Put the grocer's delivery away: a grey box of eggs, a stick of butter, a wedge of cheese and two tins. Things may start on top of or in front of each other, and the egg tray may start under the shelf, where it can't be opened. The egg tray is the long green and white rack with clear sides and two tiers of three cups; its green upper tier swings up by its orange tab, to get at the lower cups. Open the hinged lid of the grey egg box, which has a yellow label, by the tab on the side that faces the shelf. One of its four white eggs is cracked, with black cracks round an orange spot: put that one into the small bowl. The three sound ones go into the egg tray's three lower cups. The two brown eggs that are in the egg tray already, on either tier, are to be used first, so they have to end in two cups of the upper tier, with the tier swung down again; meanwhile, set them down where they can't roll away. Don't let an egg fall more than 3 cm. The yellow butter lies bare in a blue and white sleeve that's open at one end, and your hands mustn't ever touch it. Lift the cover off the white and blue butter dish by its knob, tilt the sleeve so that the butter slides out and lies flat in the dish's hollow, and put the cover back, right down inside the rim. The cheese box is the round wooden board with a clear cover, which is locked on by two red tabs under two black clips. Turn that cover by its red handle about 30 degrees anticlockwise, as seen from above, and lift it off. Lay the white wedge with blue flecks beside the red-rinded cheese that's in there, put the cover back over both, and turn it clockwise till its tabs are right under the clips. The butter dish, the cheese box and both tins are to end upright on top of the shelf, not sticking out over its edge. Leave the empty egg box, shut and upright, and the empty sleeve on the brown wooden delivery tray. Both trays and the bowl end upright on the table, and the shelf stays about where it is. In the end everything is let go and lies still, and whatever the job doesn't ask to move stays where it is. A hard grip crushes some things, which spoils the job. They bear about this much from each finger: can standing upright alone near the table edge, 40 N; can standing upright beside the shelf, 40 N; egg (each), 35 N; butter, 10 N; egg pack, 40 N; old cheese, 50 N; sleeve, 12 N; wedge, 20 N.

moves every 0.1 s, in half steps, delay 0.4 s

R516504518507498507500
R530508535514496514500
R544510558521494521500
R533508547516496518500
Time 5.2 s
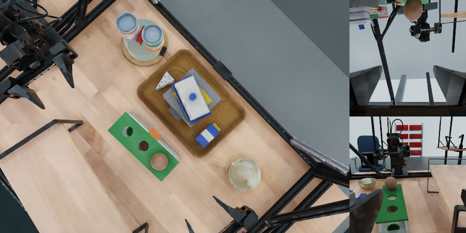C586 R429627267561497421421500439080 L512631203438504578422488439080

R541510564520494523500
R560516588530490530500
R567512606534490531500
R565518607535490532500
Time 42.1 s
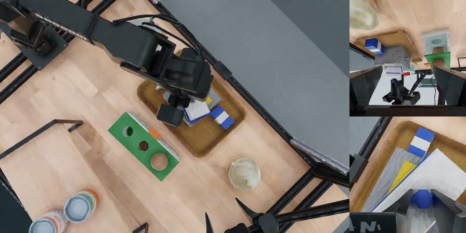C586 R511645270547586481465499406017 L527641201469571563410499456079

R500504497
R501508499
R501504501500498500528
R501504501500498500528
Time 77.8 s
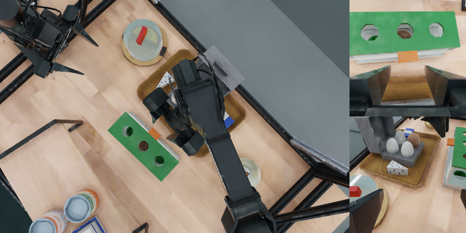C586 R443640294580547463458500409079 L487654249449582474436484575052

L490514496
L496506499500500500495
L499502499500500500495
L500498500500500500495
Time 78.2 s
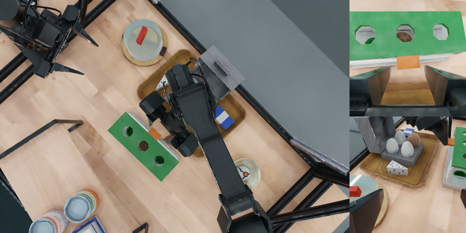C586 R443640294580547463458500409079 L484659247450582473435484575052

L499500499500500500495
L500498500499500501495
L500500500499500501495
L499498501501500501495
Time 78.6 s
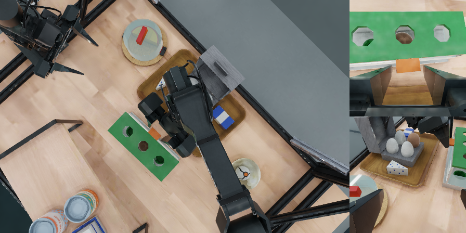C586 R443640294580547463458500409079 L483660247449582473435484574048

L500500500500500500495
L500500500500500500495
L500500500500500500495
L500502500500500500495
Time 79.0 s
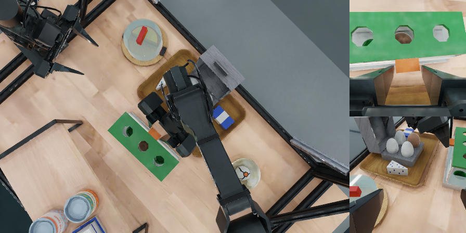C586 R443640294580547463458500409079 L483660247449582473435484575041

L501502499500500500495
L501502499500500500495
L499480499504500496508
L499462499510500490500
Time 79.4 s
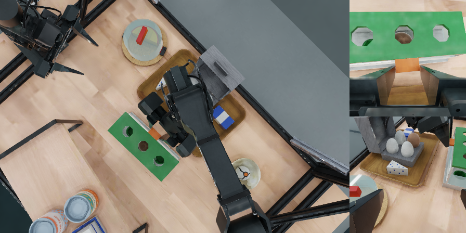C586 R443640294580547463458500409079 L483660247449582474435484575037

L493442493516500487500
L487434487517502486500
L483438480517502486500
L479442476517502486500
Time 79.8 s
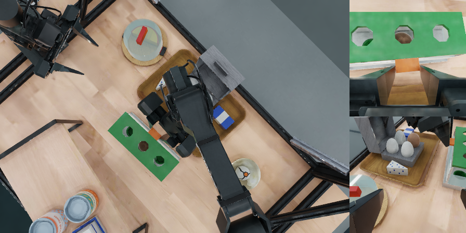C586 R443640294580547463458500409079 L483659247451583475435484574037

L472450469517500486500
L466452466518500487500
L462464462518500487500
L460470458518502487500
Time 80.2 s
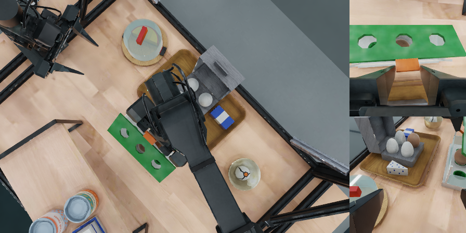C586 R443640294580547463458500409079 L481648244459590483433483573038

L460484455518502484500
L457494452516500484500
L460502458514500486500
L466508463514502489500
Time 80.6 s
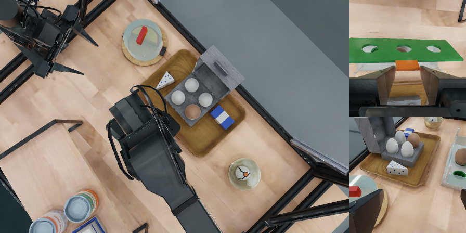C586 R443640294580547463458500409079 L474639237470595495431481570038

L476512473510502490500
L484514482507502493500
L493508493
L497506494
